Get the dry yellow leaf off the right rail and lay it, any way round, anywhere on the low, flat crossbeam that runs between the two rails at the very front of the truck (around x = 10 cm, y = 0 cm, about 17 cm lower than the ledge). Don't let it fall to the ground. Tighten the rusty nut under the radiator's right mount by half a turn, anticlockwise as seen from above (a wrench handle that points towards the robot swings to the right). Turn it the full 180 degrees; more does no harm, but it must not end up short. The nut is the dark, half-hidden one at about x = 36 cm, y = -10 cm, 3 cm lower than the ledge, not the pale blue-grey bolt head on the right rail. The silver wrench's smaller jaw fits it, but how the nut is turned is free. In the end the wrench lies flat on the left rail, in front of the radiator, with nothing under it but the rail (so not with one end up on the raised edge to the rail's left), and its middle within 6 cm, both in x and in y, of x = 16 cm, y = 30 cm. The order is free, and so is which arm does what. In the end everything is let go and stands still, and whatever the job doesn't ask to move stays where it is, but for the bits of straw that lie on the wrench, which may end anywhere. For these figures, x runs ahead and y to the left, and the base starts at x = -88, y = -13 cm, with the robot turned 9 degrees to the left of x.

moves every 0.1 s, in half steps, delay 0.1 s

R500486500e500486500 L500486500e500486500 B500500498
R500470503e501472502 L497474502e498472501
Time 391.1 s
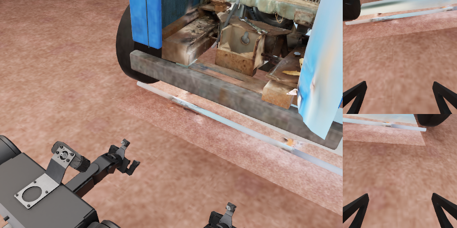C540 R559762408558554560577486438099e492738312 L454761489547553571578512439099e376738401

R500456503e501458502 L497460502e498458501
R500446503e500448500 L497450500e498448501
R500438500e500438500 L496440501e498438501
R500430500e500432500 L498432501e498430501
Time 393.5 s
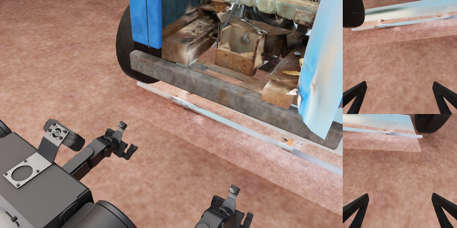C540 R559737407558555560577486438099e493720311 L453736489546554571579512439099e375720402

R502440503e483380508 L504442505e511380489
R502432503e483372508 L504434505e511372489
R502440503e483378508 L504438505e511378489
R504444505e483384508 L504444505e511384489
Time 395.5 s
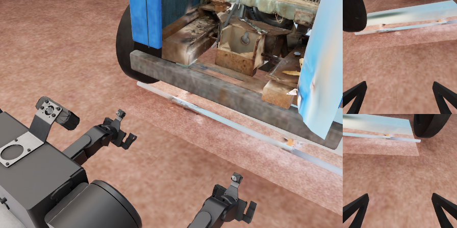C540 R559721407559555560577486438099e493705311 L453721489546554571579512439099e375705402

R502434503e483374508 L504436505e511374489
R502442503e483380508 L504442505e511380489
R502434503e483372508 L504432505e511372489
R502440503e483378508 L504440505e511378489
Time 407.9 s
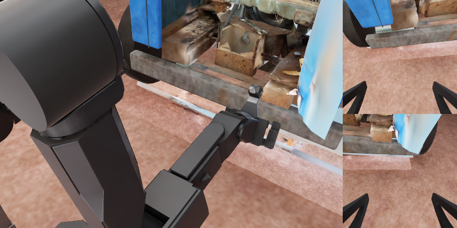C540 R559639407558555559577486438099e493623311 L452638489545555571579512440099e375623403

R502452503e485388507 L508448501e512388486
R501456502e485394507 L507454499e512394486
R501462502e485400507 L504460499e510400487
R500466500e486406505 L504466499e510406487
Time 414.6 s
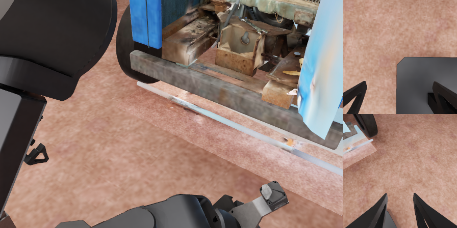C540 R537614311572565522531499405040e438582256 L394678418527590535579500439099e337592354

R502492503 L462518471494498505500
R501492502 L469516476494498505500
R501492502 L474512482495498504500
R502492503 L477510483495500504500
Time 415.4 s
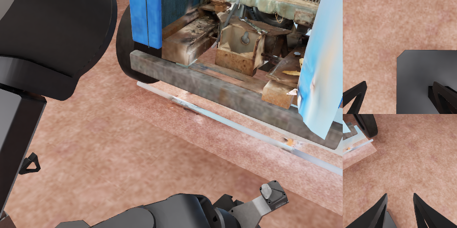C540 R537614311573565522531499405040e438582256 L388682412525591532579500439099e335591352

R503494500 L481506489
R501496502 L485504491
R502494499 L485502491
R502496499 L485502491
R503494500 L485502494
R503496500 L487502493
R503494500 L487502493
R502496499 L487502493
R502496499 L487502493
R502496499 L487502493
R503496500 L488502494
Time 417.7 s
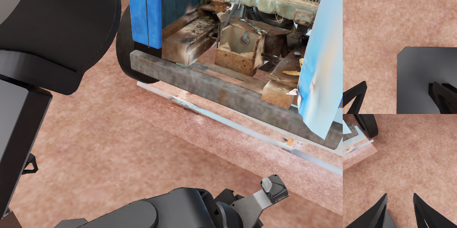C540 R538613314573565522531499405040e439582259 L386683413523592531580500439099e335590354

B520508504
B520508504
B519508504
B519508503
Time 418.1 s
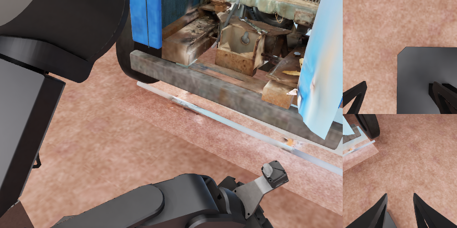C540 R539613320573565523531499405040e441582264 L387683418523592531580500440099e336590358

B519508503
B519508504
B520508504
B520508504
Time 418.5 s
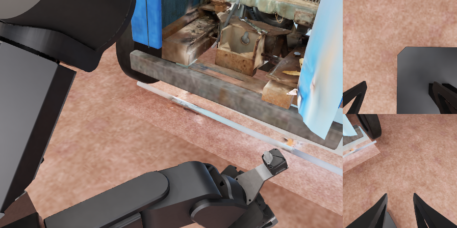C540 R541613326572565524532499405040e443582269 L388683422523592531580500441099e337590363

B520508504
B520509504
B519509504
B519509504
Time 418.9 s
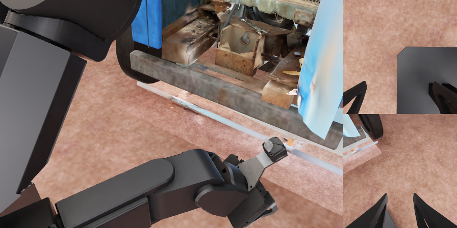C540 R542613332572565524533499406040e445582274 L388683427523592531581500441099e338590367

B519508504
B519508504
B520508503
B520508503
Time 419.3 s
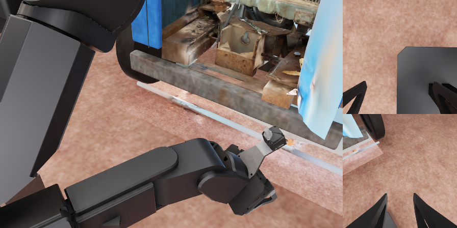C540 R543613337572565525534499406040e446582280 L389683431522592531581500442099e339590371

B520508504
B520508504
B519508504
B519508504
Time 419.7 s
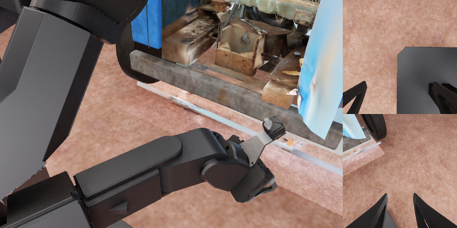C540 R545613343572565525534499406040e448582285 L390683436522592532582500443099e341590375

B519508504
B519508504
B519508504
B520508504
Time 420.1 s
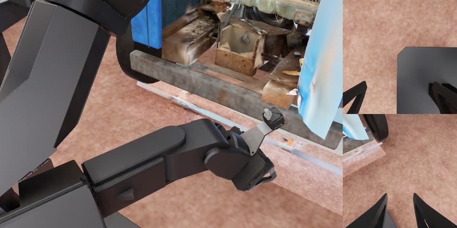C540 R546613349572565526535499406040e450582290 L390683441522592532582500443099e341590380

B520508504
B520508504
B520508503
B519508503
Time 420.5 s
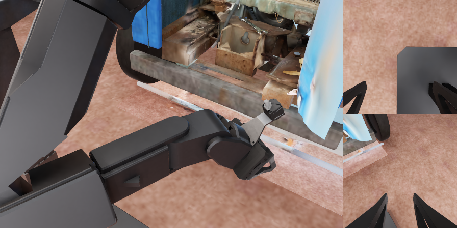C540 R547613355571565527536499407040e452582295 L391683445522592532583500444099e342590384

B519508504
B519508504
B519508504
B520508504
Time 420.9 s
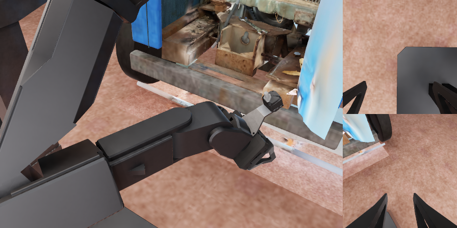C540 R548613361571565527537499407040e453582300 L391683450521592532583500445099e343590388

B520508504
B520508504
B520508504
B519508504
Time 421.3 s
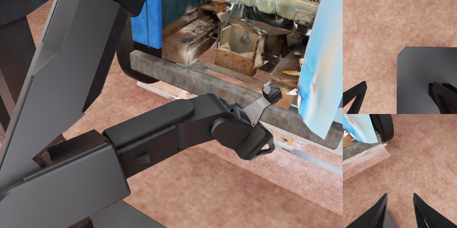C540 R550613367571565528537499407040e455582305 L391683455521592532584500445099e344590392

B519508504
B519508503
B519508503
B520508504
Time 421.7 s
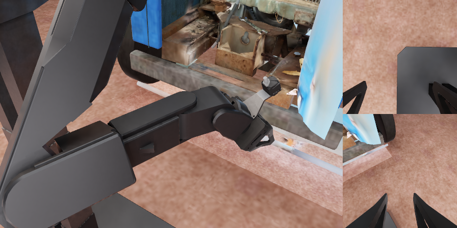C540 R551613373571565528538499408040e457582310 L392683459521592532584500446099e345590396

B520508504
B520508504
B520508504
B519508504
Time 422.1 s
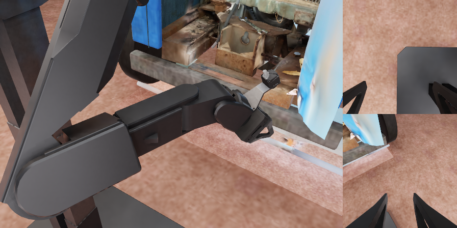C540 R552613379571565529539499408040e458582315 L392683464521592533585500447099e346590401

B519508504
B519508504
B519508504
B520508503
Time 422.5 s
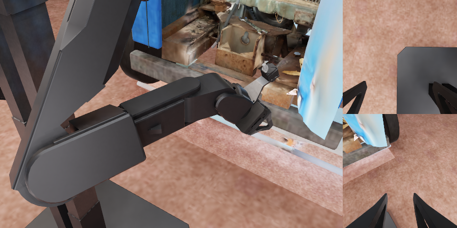C540 R553613384570565529540499408040e460582321 L392683468520592533585500447099e347590405

B520508503
B520508504
B520509504
B519508504
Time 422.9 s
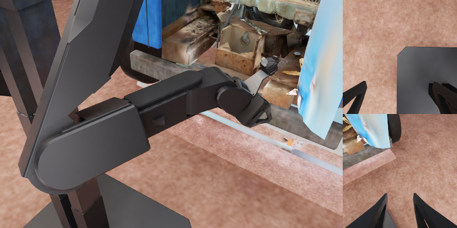C540 R554613390570565530540499408040e461582326 L393683473520592533585500448099e348590409

B519508504
B519508504
B519508504
B520508504
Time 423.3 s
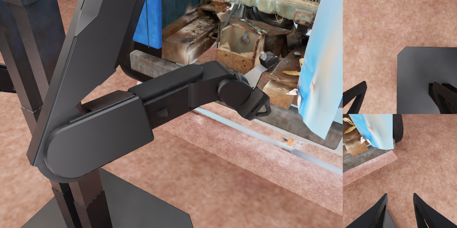C540 R554613396570565531541499409040e462582331 L393683478520592533586500449099e348590414

B520508504
B520508504
B520508504
B520508503
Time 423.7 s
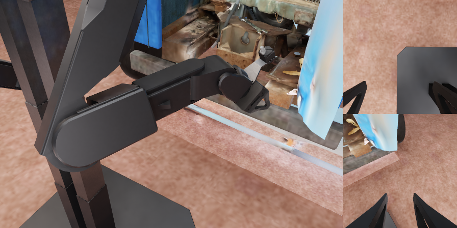C540 R555613402570565531542499409040e464582336 L393683482520592533586500449099e349590418

B519508503
B519508504
B519508504
B519508504
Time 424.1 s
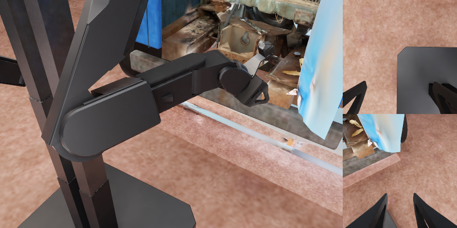C540 R556613408569565532542499409040e465582341 L393683487519592533587500450099e350590422

B520508504
B520508504
B520508504
B520508504
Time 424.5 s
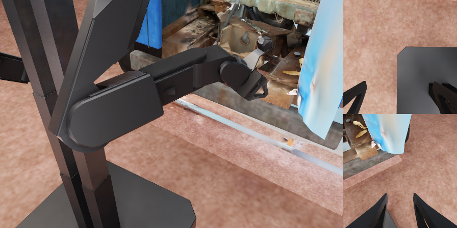C540 R557613414569565532543499410040e466582347 L393683492519592534587500451099e350590427

B519508504
B519508504
B519508503
B520508503
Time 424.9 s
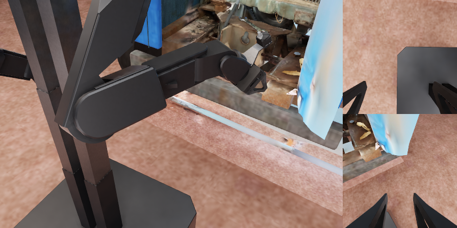C540 R557613420569565533544499410040e468582352 L393683496519592534587500451099e351590431

B520508504
B520508504
B520508504
B519508504
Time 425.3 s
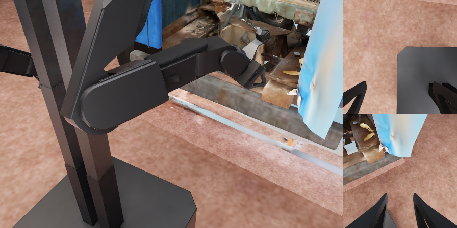C540 R558613426569565533544499410040e469582357 L394683501519592534588500452099e352590435

B519508504
B519508504
B519508504
B520508504
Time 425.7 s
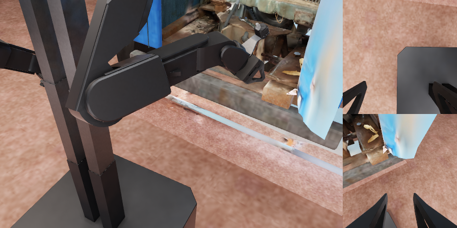C540 R559613432568565534545499411040e470582362 L394683506518592534588500453099e352590439

B520508504
B520508503
B520508503
B520508504
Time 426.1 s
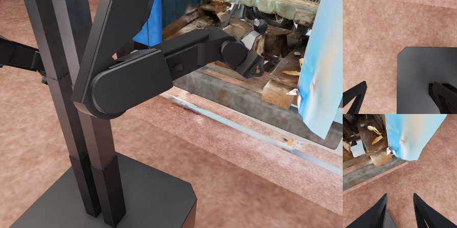C540 R559613438568565534546499411040e471582368 L394683510518592534589500454099e353590444

B519508504
B519508504
B519508504
B519508504
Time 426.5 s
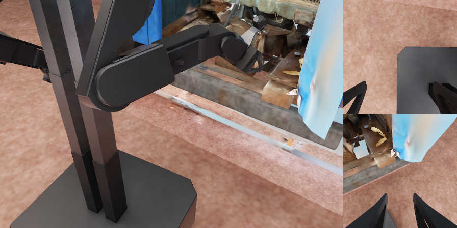C540 R560613444568565535547499412040e472582373 L393683515518592534589500454099e353590448

B520507504
B520507504
B520508504
B520508504
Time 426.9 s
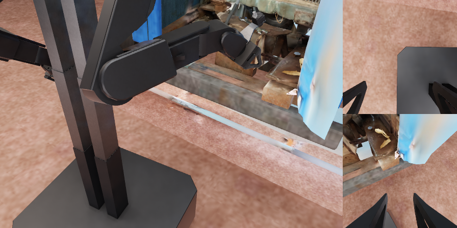C540 R560613450568565535547499412040e473582378 L393683520517592534589500455099e354590452

B520508504
B520508503
B519508503
B519508504
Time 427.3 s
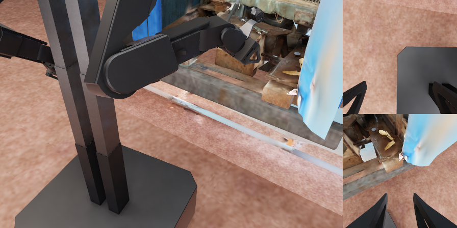C540 R561613456567565536548499412040e474582383 L393683524517592535590500456099e354590457

B519508504
B519508504
B520508504
B520508504
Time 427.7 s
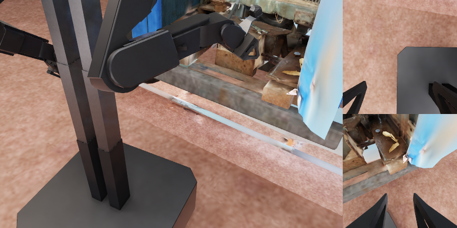C540 R561613462567565536549499413040e475582389 L393683529517592535590500456099e354590461

B520508504
B520507504
B520507504
B519507503
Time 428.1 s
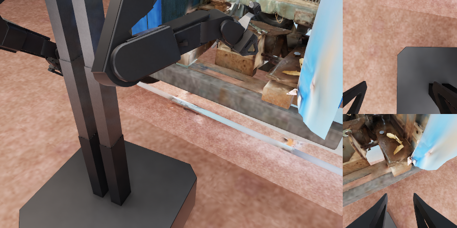C540 R561613468567565537549499413040e476582394 L393683534517592535590500457099e355590465

B519508503
B519508504
B520508504
B520508504
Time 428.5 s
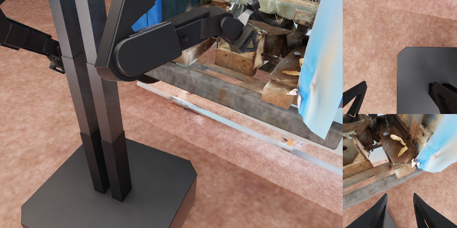C540 R562613474566565538550499413040e477582399 L393683538516592535591500458099e355590470

B520508504
B520508504
B520508504
B519508504
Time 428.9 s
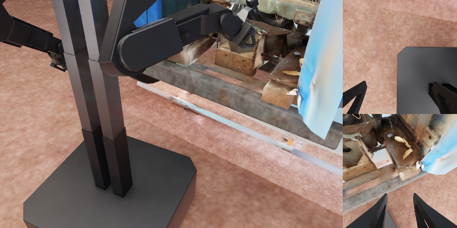C540 R562613480566565538551499414040e478582405 L392683543516592535591500459099e355590474

B519508504
B519508504
B519508504
B520507503
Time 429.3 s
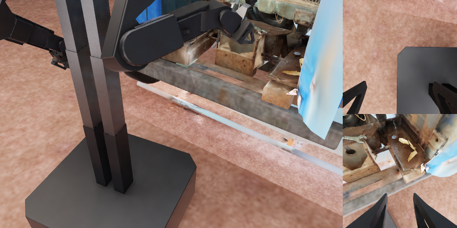C540 R562613486566565539552499414040e479582410 L392683547516592535591500459099e355590478

B520507504
B520507504
B520508504
B520508504
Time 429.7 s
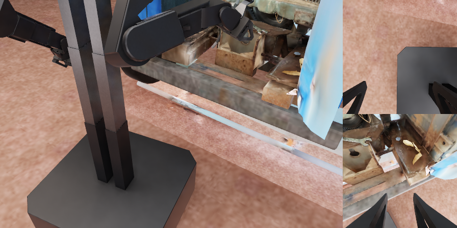C540 R562613492565565539552499415040e479582415 L392683552516592535592500460099e356590483

B520508504
B520508504
B519508503
B519508504
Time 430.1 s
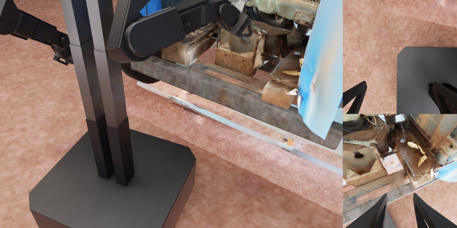C540 R562613498565565540553499415040e480582420 L391683557515592535592500461099e356590487

B519508504
B519508504
B520507504
B520507504
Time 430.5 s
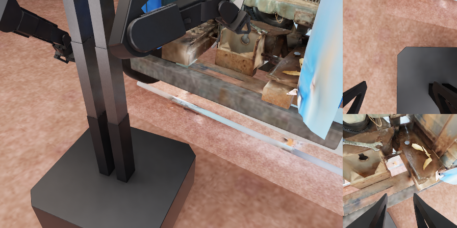C540 R562613504565565540554499416040e481582426 L391683561515592536592500461099e356590491

B520507504
B520508504
B520508503
B519508503
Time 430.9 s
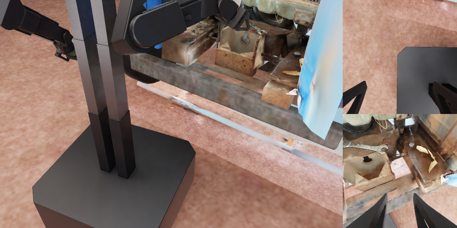C540 R563613510564565541554499416040e481582431 L391683566515592536593500462099e356590496

B519508504
B519508504
B520508504
B515506503
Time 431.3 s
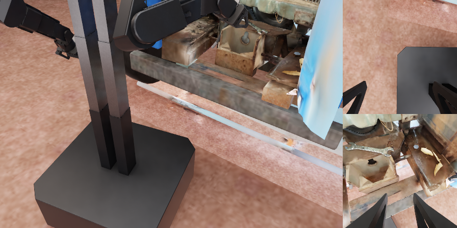C540 R562613515564565541555499416040e482582436 L390683570514592536593500463099e356590500

B511504501
B506502501
hold
hold
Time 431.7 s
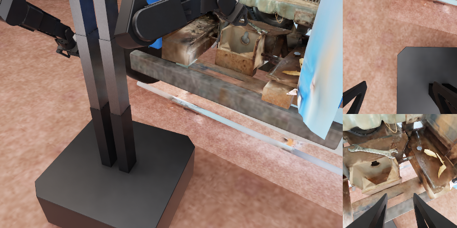C540 R562613519564565541555499417040e483582439 L390683573514592536593500463099e356590503

hold
R527510493492494501500
R553522487484490502500
R574528481478488500500
R577530482478490500500
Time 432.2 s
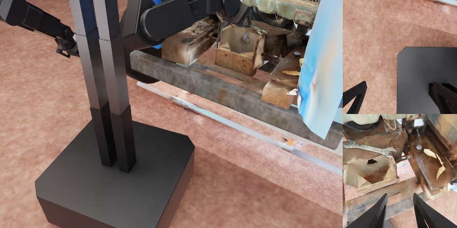C540 R567616518561568540559494420040e489581438 L390683573514592536593500463099e356590503

R574534479479490502500
R574532479479490502500
R575532477477492501500
R576532480478492500500
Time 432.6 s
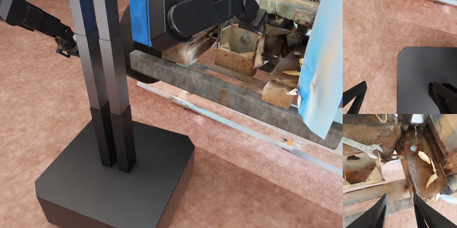C540 R581621515558574535566483427040e506578436 L390683573514592536593500463099e356590503

R574532481478492500500
R573534477479492502495
R572534480477490503495
R569536479477490503500
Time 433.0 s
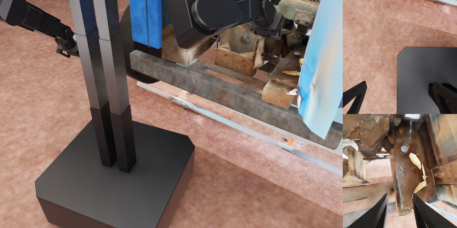C540 R594627512555578528572472436037e521574438 L390683573514592536593500463099e356590503

R571534482479490502500
R571534478479492502500
R566532478479492502500
R545520482485496500500
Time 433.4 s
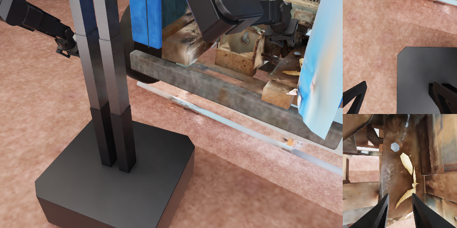C540 R607632509552582522577465446035e534570441 L390683573514592536593500463099e356590503

R536518483487498499500
R532518489487496501500
R537516490487496501500
R538508491491496499500
